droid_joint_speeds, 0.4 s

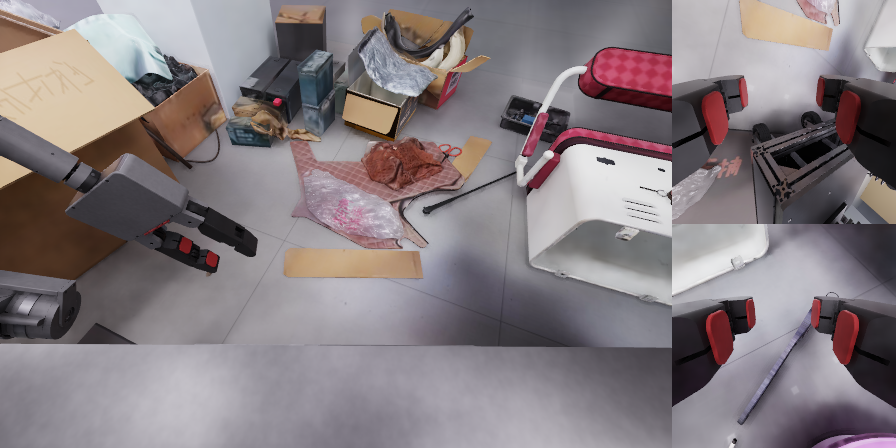R joints 59 -69 120 81 10 -26 -145, 238 -964 137, 42 -53 -74, -78 -62 0, 89. L joints -122 -73 102 -116 -67 119 -54, 461 242 374, 0 -54 -84, 1 -84 54, 106. Torso joints 36. Base. Camera 139 0 969, 57 0 -82, 0 -100 0

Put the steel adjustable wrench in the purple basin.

[0.49, -0.13, -0.06, 0.41, -0.57, -1.29, 0.73, 0.00, 0.00, 0.00, 0.00, 0.00, 0.00, 0.00, 0.00, 0.00, 0.000, 0.000, 0.000, -0.002]
